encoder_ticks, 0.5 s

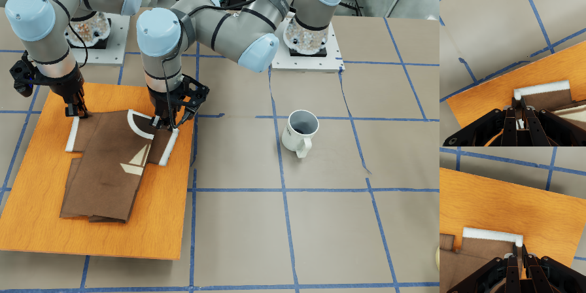R joints 81 -96 135 -130 -90 72, 377 -295 96, 0 -1 -100, -99 -16 0, 12. L joints -125 -113 -101 -55 90 -98, 412 -68 99, 0 0 -100, 89 -45 0, 11. Camera 869 5 799, -49 7 -87, 2 100 7
2971,956,3585,569,1026,2866,12,630,767,895,1419,3075,935,11

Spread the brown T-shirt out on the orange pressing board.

2909,916,3494,722,1050,2844,0,668,800,963,1303,3043,929,0
